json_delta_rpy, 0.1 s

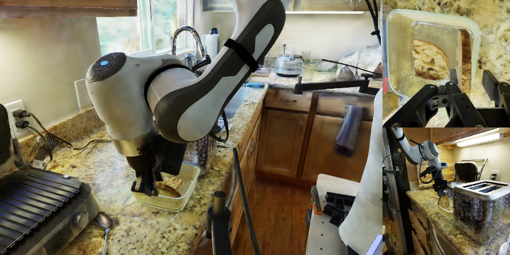R 496 193 91, 5 -38 -92, -22 90 -38, 39. Camera 180 620 482, 42 -81 -41, -89 -46 0

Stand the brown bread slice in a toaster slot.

{}
